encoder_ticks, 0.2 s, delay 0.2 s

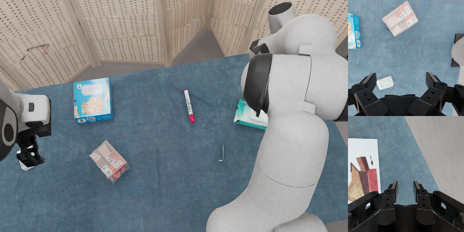R joints -15 34 -15 -106 -29 131 -18, 500 -633 85, -29 -41 -86, -49 -71 51, 28. L joints 0 -40 -1 -154 0 112 45, 328 248 293, -2 0 -100, -100 0 2, 85. Camera 9 -48 999, 42 -9 -90, -20 -98 0
1873,2431,1877,845,1714,3533,1848,28,2052,1595,2040,299,2045,3327,2559,85

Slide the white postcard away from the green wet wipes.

1828,2535,1888,974,1746,3526,1813,28,2052,1595,2040,299,2045,3327,2559,85
